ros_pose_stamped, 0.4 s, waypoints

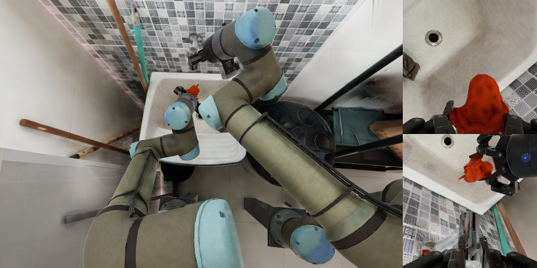R 581 174 320, 31 49 -81, -63 75 21, 18. L 529 212 117, 60 1 -80, 51 77 38, 54. Camera 176 102 909, 22 6 -97, 8 -100 -4
right_pose: {position: {x: 0.5813, y: 0.1742, z: 0.3202}, orientation: {x: -0.295, y: 0.905, z: 0.194, w: 0.237}}
right_gripper: {position: 0.0185}
left_pose: {position: {x: 0.5285, y: 0.2116, z: 0.1171}, orientation: {x: 0.322, y: 0.893, z: 0.109, w: 0.294}}
left_gripper: {position: 0.0537}

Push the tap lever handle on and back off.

right_pose: {position: {x: 0.5895, y: 0.1664, z: 0.3175}, orientation: {x: -0.359, y: 0.872, z: 0.241, w: 0.229}}
right_gripper: {position: 0.0183}
left_pose: {position: {x: 0.5285, y: 0.2115, z: 0.1171}, orientation: {x: 0.323, y: 0.893, z: 0.109, w: 0.294}}
left_gripper: {position: 0.0140}
